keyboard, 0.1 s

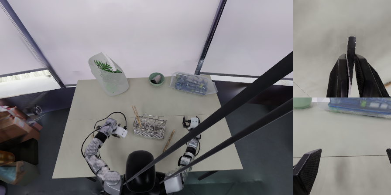R 310 1042 533, 4 25 97, 100 -4 -3, 82. L -208 1046 403, -1 100 -2, -37 -2 -93, 10. Camera 1108, 0 83 56, 100 0 0

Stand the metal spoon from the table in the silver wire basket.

L> d2 r8 i1 q1 l3 x10
